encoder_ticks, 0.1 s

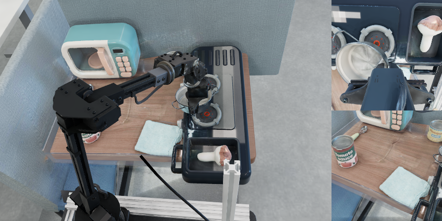R joints -37 14 10 2 67 50, 277 -199 118, 0 1 -100, -100 -2 0, 8. Camera -205 -248 744, 59 15 -79, 8 -99 -13
1628,2204,2156,2073,2806,2622,8

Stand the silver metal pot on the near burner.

1586,2214,2159,2073,2795,2607,0
